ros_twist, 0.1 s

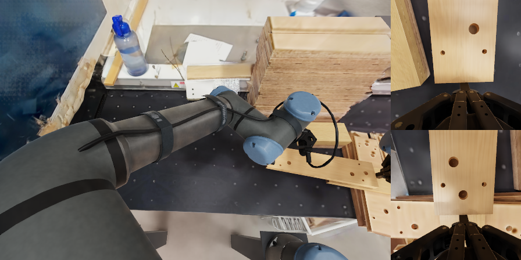R 270 -626 108, 1 4 -100, 99 -16 0, 0. L 334 -237 104, -1 -4 -100, -99 17 0, 0. Camera 78 4 742, 48 4 -87, 5 -100 -1

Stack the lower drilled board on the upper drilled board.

right_twist: {linear: {x: -0.010, y: -0.056, z: -0.002}, angular: {x: 0.00, y: 0.00, z: 0.00}}
right_gripper: {position: 0.000}
left_twist: {linear: {x: -0.007, y: -0.059, z: 0.000}, angular: {x: 0.00, y: 0.00, z: 0.00}}
left_gripper: {position: 0.000}
